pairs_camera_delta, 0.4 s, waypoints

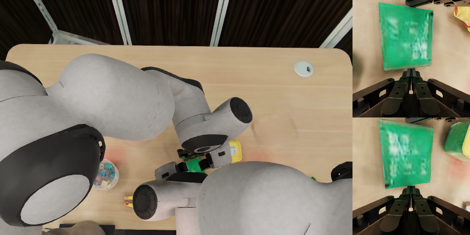R 67 239 834, 41 20 89, 85 -45 -29, 1. L 35 130 874, -35 45 82, -87 17 -47, 1. Camera 900, 0 -37 -93

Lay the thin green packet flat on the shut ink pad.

R: position x=-3 y=-6 z=-4 rotation rx=+0.3 ry=-0.1 rz=-0.2 grip=-1 | L: position x=+1 y=+5 z=-5 rotation rx=-0.8 ry=+0.1 rz=+0.0 grip=-1
